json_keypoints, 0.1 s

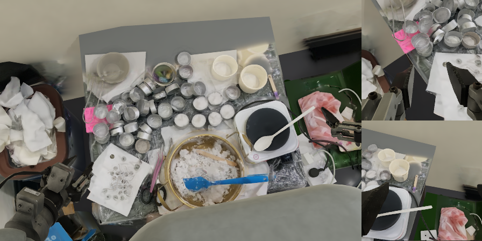R 294 -343 235, 77 19 -61, 24 -97 1, 100. L 275 239 107, 59 -34 -73, -51 -86 -1, 39. Camera 104 35 1059, 24 -4 -97, -17 -99 0
{"right": {"points": [201.5, -365.5, 308.0, 279.4, -284.6, 234.5, 308.6, -401.4, 235.5]}, "left": {"points": [203.9, 280.3, 194.0, 259.9, 213.9, 106.2, 290.2, 264.4, 107.0]}}

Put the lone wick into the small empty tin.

{"left": {"points": [204.3, 269.8, 176.7, 257.0, 203.6, 87.2, 286.8, 250.3, 87.4]}}
